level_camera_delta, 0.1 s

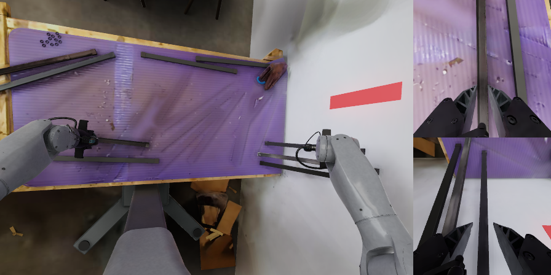R 666 648 -57, 61 79 -3, 7 -1 100, 39. L -216 934 -21, 27 96 -4, -13 0 -99, 20. Camera 967, 28 96 -2, 96 -28 0

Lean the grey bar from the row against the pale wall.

R495500500500500500501 L500495501500500500480
